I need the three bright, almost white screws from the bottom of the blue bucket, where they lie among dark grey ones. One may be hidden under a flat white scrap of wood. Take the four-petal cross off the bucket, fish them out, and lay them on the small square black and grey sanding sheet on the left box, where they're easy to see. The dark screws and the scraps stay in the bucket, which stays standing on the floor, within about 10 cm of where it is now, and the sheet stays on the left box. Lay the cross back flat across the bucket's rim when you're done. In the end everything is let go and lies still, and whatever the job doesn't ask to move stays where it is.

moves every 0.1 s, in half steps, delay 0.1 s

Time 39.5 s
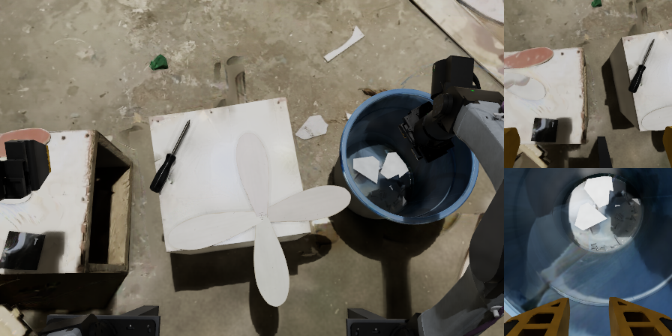C577 R582707313506600508542505410023 L418625283497589545600503501093

R551680482495518455500
R543686481502512450500
R536684486508508449500
R539674493514506449500
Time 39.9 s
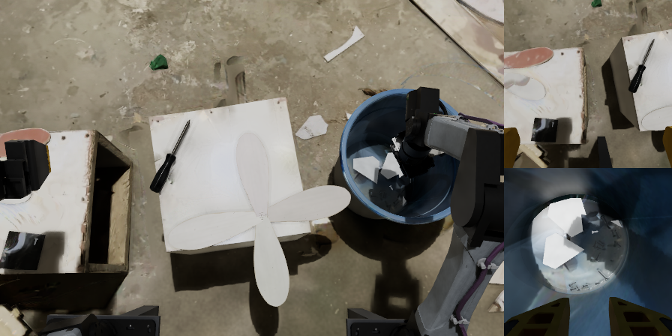C577 R589738310524597500534492406023 L418625283497589545600503501093

R545664497518506454500
R548640500519508460500
R549616512520506466500
R544584517519506474500
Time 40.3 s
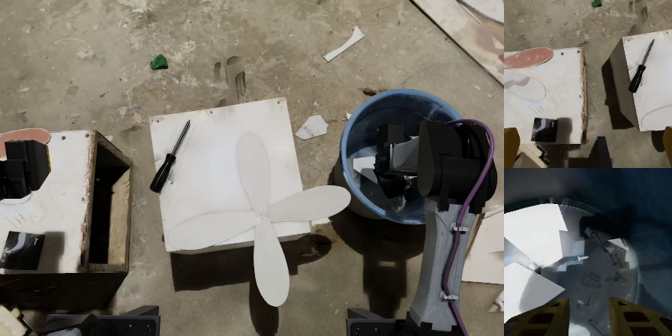C577 R593769304540592502532488406023 L418625283497589545600503501093

R543568513517504480500
R536546504510504483500
R533532494504504486500
R527512491499502488500
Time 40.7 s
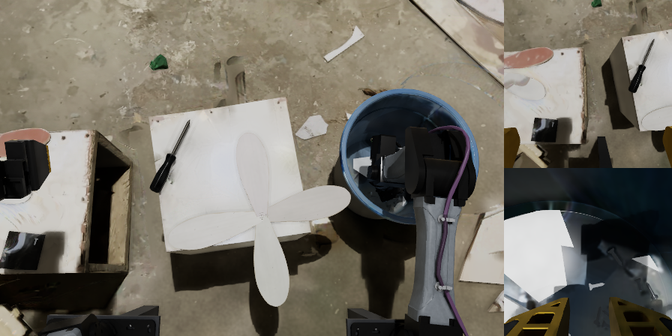C577 R596783307545589509530494405023 L418625283497589545600503501093

R521500492499502490500
R519494492497500492500
R518494488495500491500
R516494486493500491500
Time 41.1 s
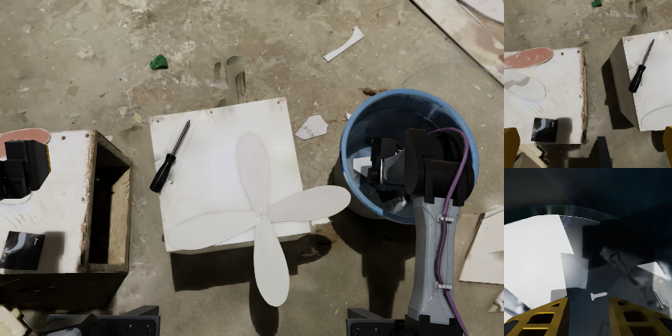C577 R597784307546588511530496405023 L418625283497589545600503501093

R516494484493500491500
R514496486493502493500
R510496487495502495500
R505498489
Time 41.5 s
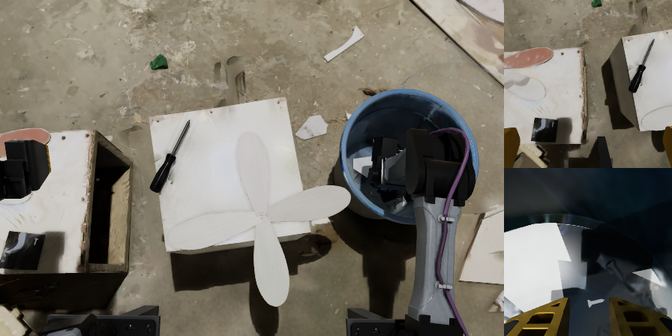C577 R598783307549587510529495405023 L418625283497589545600503501093

R501500490
R497500492
R497502492
R497500494
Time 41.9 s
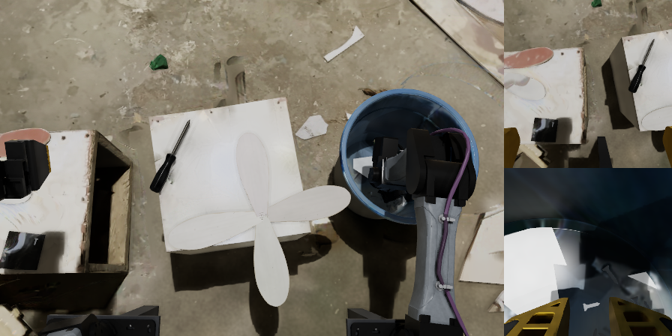C577 R599783306550586509529494404023 L418625283497589545600503501093

R498500496
hold
hold
hold
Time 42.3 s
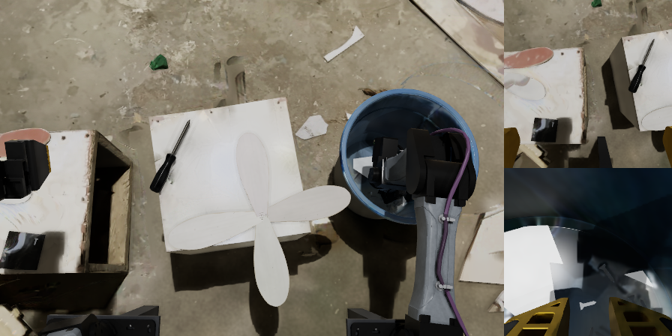C577 R599783306550586508529493405023 L418625283497589545600503501093

R496508498
R494516497500498500500
R495520495
R494522497
R498514504
R498506514
R498502518
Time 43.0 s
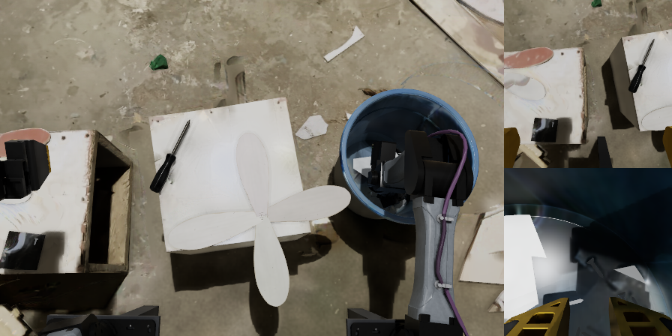C577 R599786303550587506529490405023 L418625283497589545600503501093

R498502518
R498506518
R498512514
R499516508
